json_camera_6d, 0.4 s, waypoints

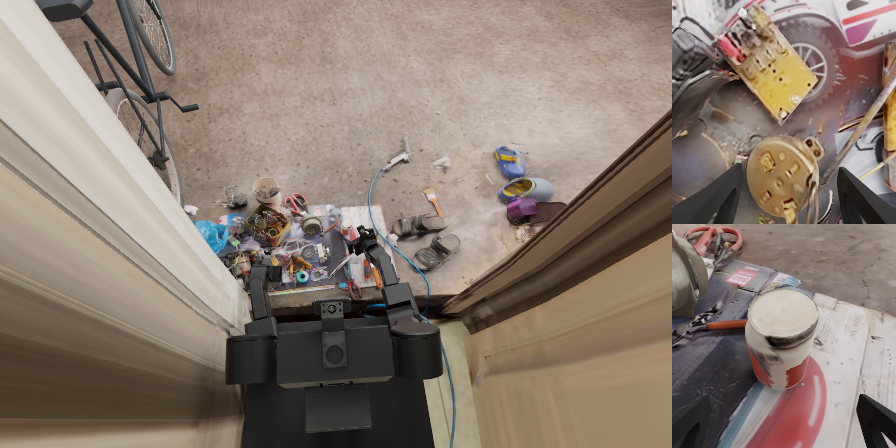R 82 50 1561, -48 -44 76, 84 -47 26, 90. L -271 215 1496, 9 18 98, 100 1 -9, 62. Camera 1438, 0 -49 -87
{"right": {"position": [0.082, 0.050, 1.561], "rotation": [-0.236, -0.765, -0.599, 0.845, -0.466, 0.263], "gripper": 0.090}, "left": {"position": [-0.271, 0.215, 1.496], "rotation": [0.023, -0.984, 0.179, 0.996, 0.006, -0.093], "gripper": 0.062}}

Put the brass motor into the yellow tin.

{"right": {"position": [0.082, 0.050, 1.561], "rotation": [-0.236, -0.765, -0.599, 0.845, -0.466, 0.262], "gripper": 0.090}, "left": {"position": [-0.276, 0.223, 1.504], "rotation": [0.027, -0.981, 0.194, 0.997, 0.011, -0.083], "gripper": 0.063}}
